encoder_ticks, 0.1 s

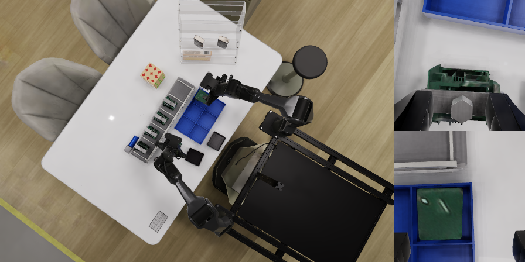R joints 11 98 -80 -5 46 17, 413 -213 151, 42 4 -91, 2 -100 -3, 69. L joints -19 123 -99 -16 65 66, 414 108 86, 9 -31 -95, -99 -16 -4, 35. Camera 326 31 1187, 3 -4 -100, -83 -56 0
2171,3168,1143,1995,2572,2240,69,1834,3443,917,1862,2792,2804,35

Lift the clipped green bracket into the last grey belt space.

2171,3168,1143,1995,2572,2240,70,1840,3398,927,1857,2807,2797,36
